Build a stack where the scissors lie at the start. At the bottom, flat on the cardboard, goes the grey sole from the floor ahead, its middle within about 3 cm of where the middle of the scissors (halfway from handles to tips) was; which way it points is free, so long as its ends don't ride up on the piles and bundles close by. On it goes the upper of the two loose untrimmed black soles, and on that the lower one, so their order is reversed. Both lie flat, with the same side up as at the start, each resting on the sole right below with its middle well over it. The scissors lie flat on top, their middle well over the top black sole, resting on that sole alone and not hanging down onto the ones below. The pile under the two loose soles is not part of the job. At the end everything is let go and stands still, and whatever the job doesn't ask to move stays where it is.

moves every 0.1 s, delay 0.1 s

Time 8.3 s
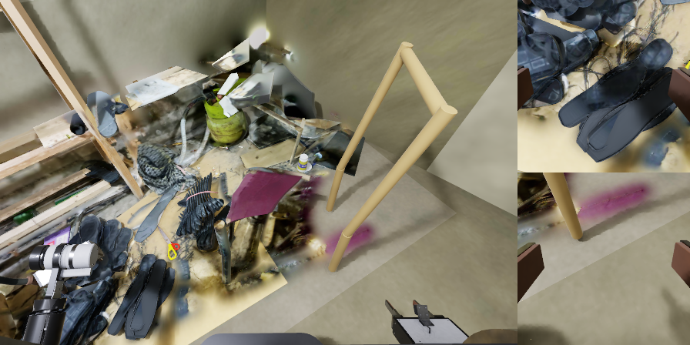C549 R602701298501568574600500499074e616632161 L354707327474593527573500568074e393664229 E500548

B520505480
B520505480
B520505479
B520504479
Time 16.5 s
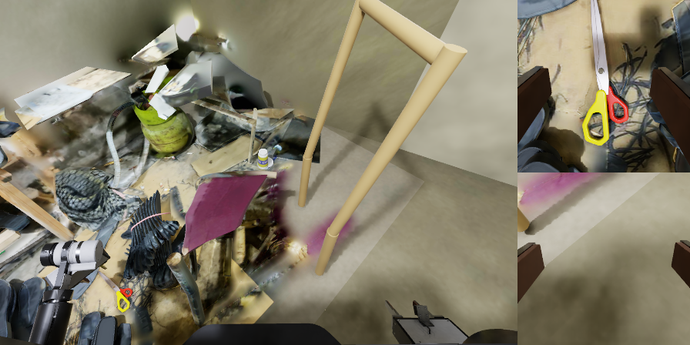C549 R603700302500568573600500500074e618631165 L356721329482597516564499577050e394662238 E500548

L501531499495493493495e490500514
L500519500497496496500
L500509500498498498500
hold
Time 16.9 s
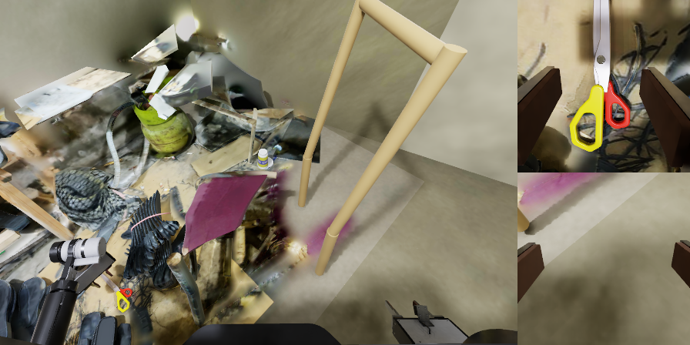C549 R603700302500568573600500500074e618631165 L357733329490599507557500582042e392662244 E500548

hold
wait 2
L500508500499500499500
L500515499498500498500
L500527499496500495500
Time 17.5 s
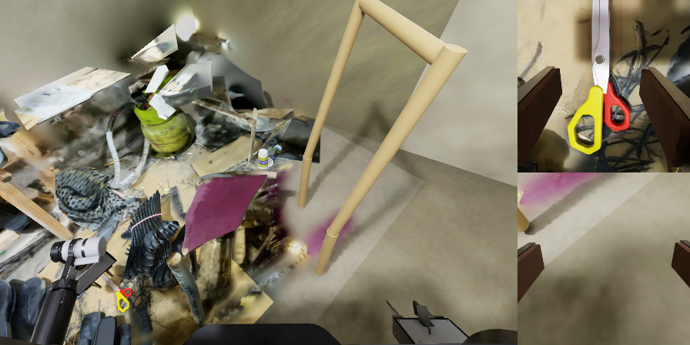C549 R603700302500568573600500500074e618631165 L357735329492599506557500582042e391662245 E500548

L500537499495499493500
L499531500497499496500
L499525500
L500517499
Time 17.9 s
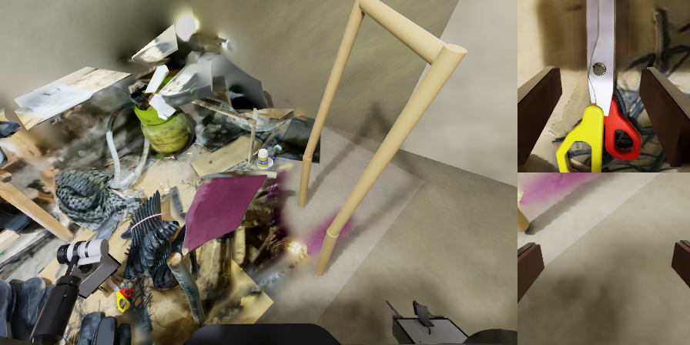C549 R603700302500568573600500500074e618631165 L357749328499600501556500583042e387661249 E500548

L500510499
L500505500
L500502500
L500502500500500500460
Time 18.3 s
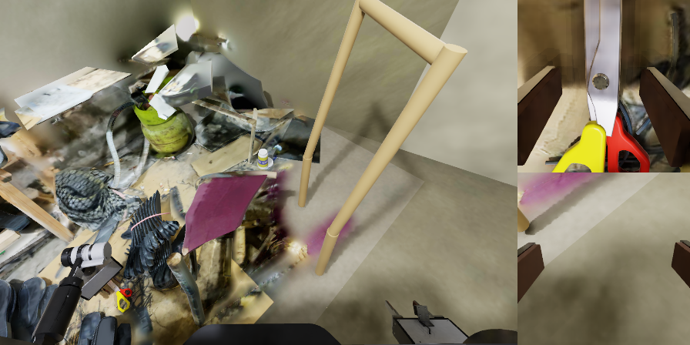C549 R603700302500568573600500500074e618631165 L357753328499600501556500583042e387661250 E500548

L500501500500500500460
L500500500500500500481
L501500500500500500484
L501501500500500500485
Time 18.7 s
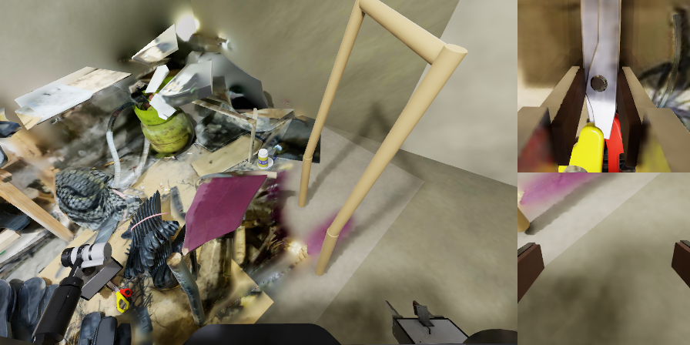C549 R603700302500568573600500500074e618631165 L357753328498600501556500583016e387661250 E500548

L500501500500500500485
L500495500
L500491500
L502484499
L505478496
L505483496
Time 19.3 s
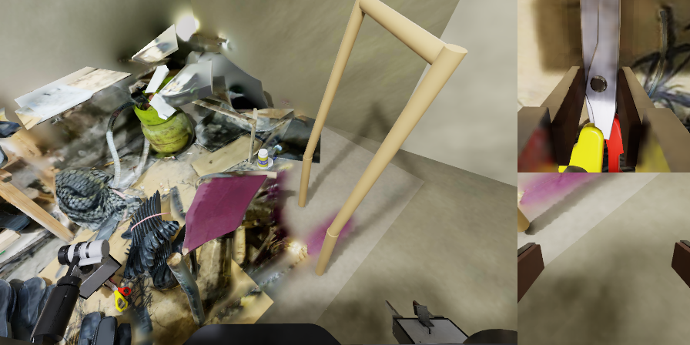C549 R603700302500568573600500500074e618631165 L358746327499600501556500583016e388661249 E500548

L505489497
L503495497
hold
hold
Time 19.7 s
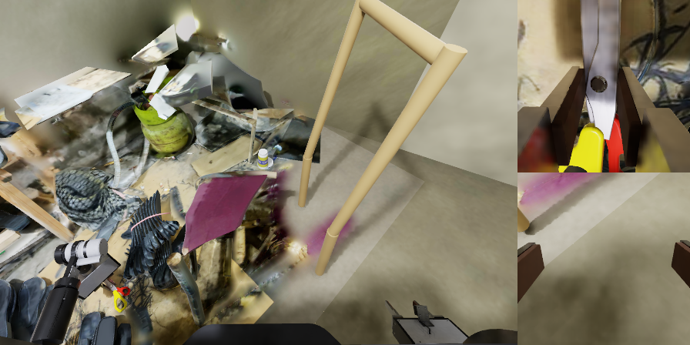C549 R603700302500568573600500500074e618631165 L359743326499600501556500583016e390661247 E500548

hold
L506499495
L513498489
L526498478
L536497470500500501490
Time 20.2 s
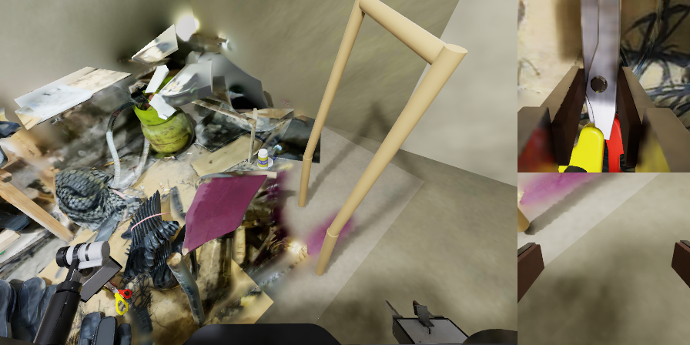C549 R603700302500568573600500500074e618631165 L363742323498600501556500583016e393662242 E500548

L542498465
L546499462499500501490e519497456
L547500460498500502490e513496455
L545501459
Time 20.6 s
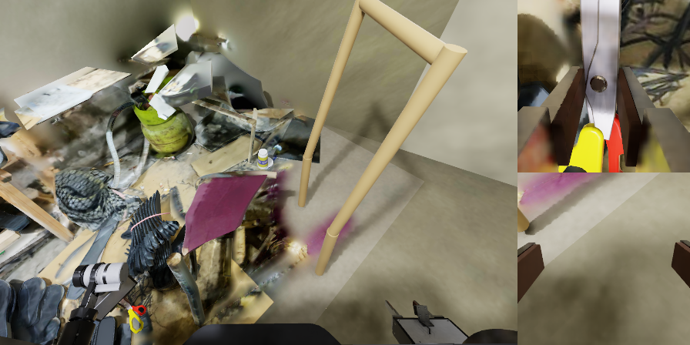C549 R603700302500568573600500500074e618631165 L382741308496600500556502583016e405661226 E500548

L546503460
L546504461499500501490e510490460
L543508463e499492464
L539513463499500502490
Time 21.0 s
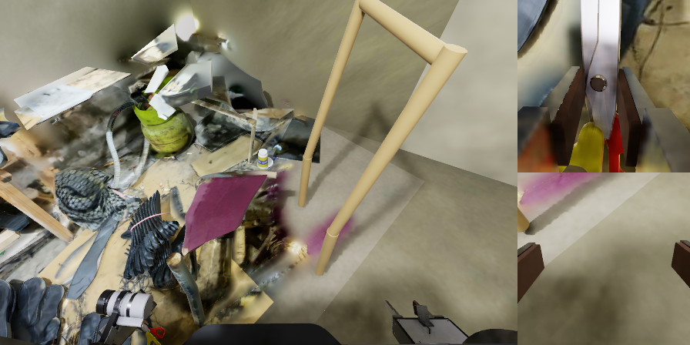C549 R603700302500568573600500500074e618631165 L402742292494600499556504582016e412657210 E500548

L527519475
L516524486e480503494
L506517493e468508500
L499510498
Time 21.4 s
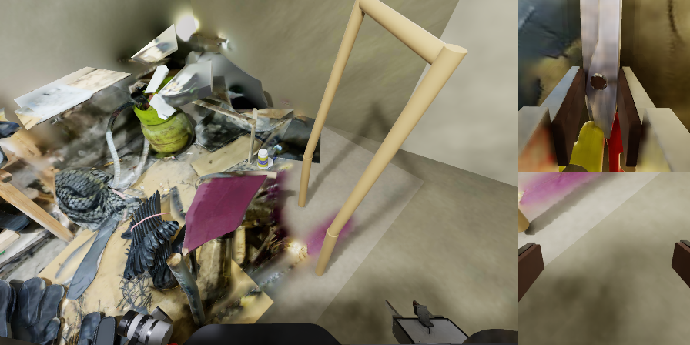C549 R603700302500568573600500500074e618631165 L413750283493600499556505583016e410655202 E500548

L499506500
L500503500e479505503
L500501500500500500514e480505503
L498500501500500500512
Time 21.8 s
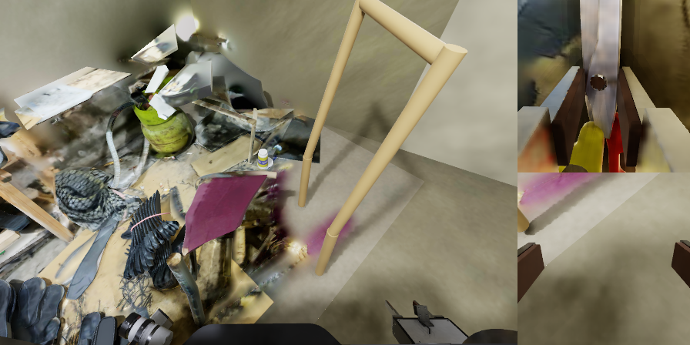C549 R603700302500568573600500500074e618631165 L413752282493600499556505582023e403657203 E500548

hold
hold
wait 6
L500493500
L500486500
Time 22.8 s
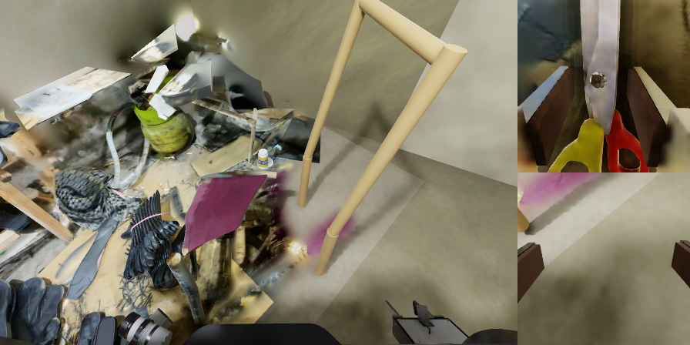C549 R603700302500568573600500500074e618631165 L413752282493600498556505583028e402657203 E500548

L500479499e488501497
L500473500e486501498
L491479505500501500514
L483486508500500500514
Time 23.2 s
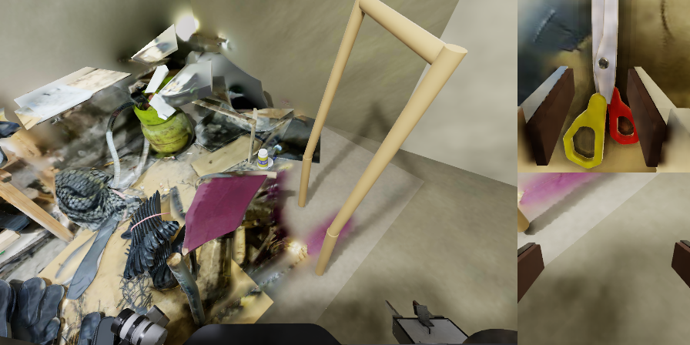C549 R603700302500568573600500500074e618631165 L412742283493600498556506582033e399657203 E500548

L474491512501490501520
L468494516501481501516e495504513
L464496517500472502520e500505519
L461497519500466503516
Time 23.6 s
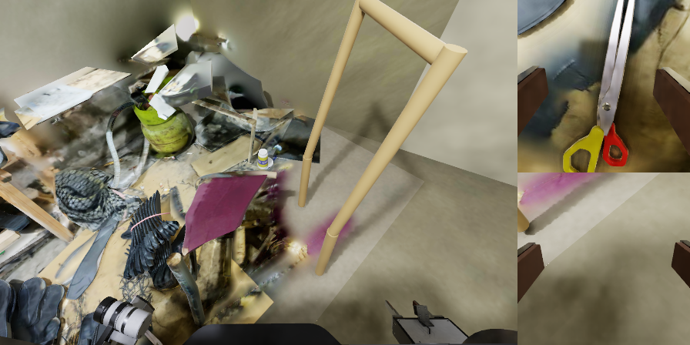C549 R603700302500568573600500500074e618631165 L400738288492600497537506593063e397658207 E500548

L456498522500466502505
L450497525501467502500
L448496526501468503500
L449497526500468502500e486506540
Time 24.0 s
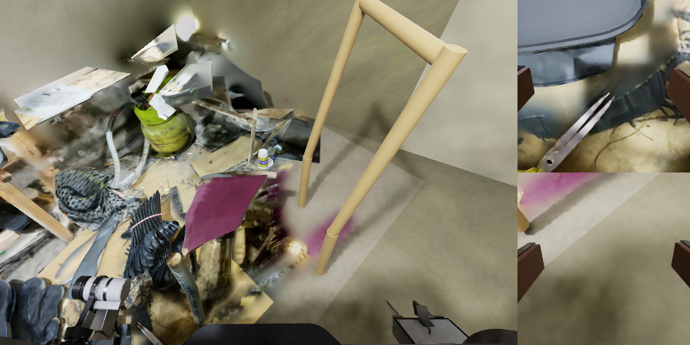C549 R603700302500568573600500500074e618631165 L376737298491599492479506598073e399661222 E500548

L449497527501467502500e482504542
L447496527501468503500
L448496526500468503500
L448496527500468502500
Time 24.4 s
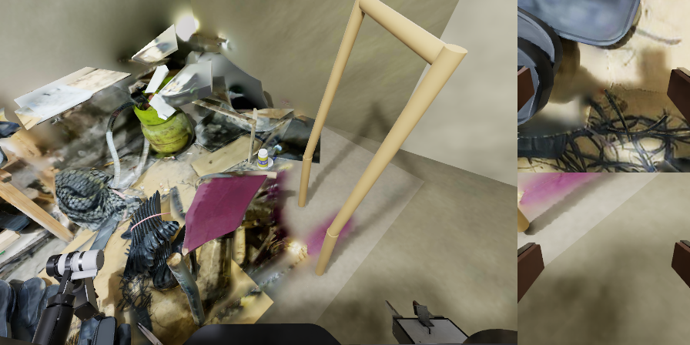C549 R603700302500568573600500500074e618631165 L356736308492599488439505579073e393662239 E500548

L448497526501468502500
L447496527501467503500
L452496524500470502500
L457496522500474502500
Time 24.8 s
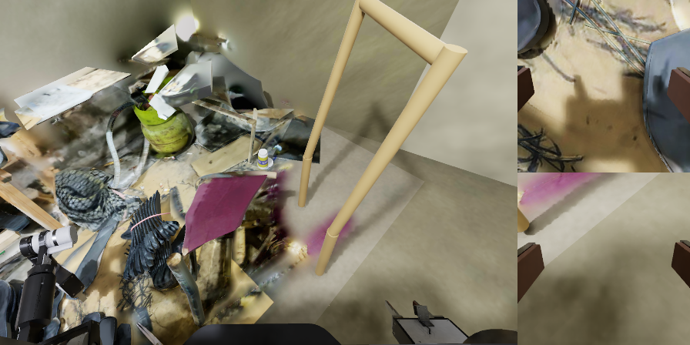C549 R603700302500568573600500500074e618631165 L331734319496599485406502534073e383658261 E500548

L470497516500482502500
L481498510501489501500
L490499505501494500500
L498500501
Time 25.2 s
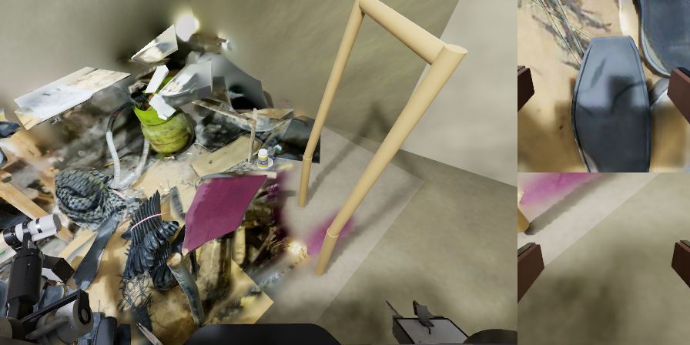C549 R603700302500568573600500500074e618631165 L321734324498599485401500516073e377655270 E500548

hold
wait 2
L499507501501501500500
L498515502502502500500
L497527502503503499500
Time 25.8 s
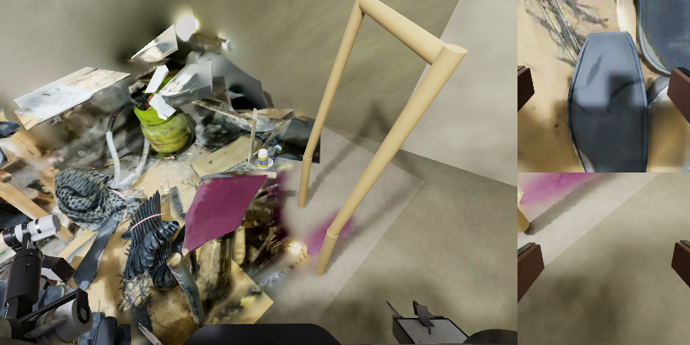C549 R603700302500568573600500500074e618631165 L321736325498599486401500516073e376654270 E500548

L496536503505505499500
L498532501503503500500
L499526498
L499517499
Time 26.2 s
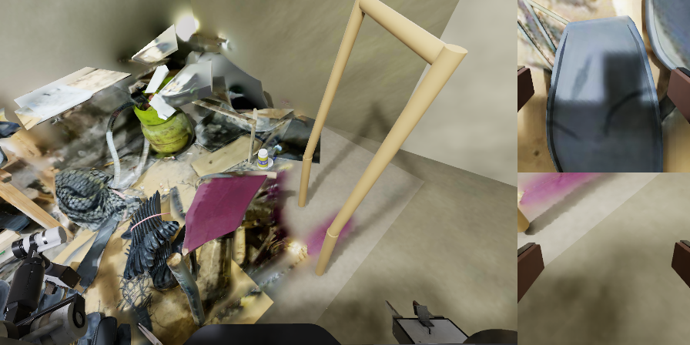C549 R603700302500568573600500500074e618631165 L320751326498600492402499520073e374655269 E500548

L500509500
L500505500
L500502500
L500501500500500500460
